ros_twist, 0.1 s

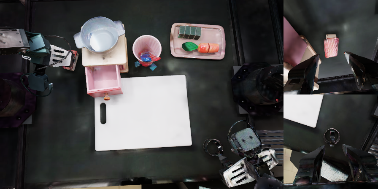R -219 -279 114, 23 10 -97, 36 -93 -1, 43. L 128 251 75, 16 -6 -99, 23 97 -2, 60. Camera -118 -9 699, 17 -2 -99, -5 -100 1

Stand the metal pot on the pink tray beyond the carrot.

right_twist: {linear: {x: 0.015, y: 0.016, z: -0.098}, angular: {x: 0.00, y: 0.00, z: 0.00}}
right_gripper: {position: 0.042}
left_twist: {linear: {x: 0.037, y: -0.007, z: -0.088}, angular: {x: -0.40, y: -0.94, z: 0.07}}
left_gripper: {position: 0.061}
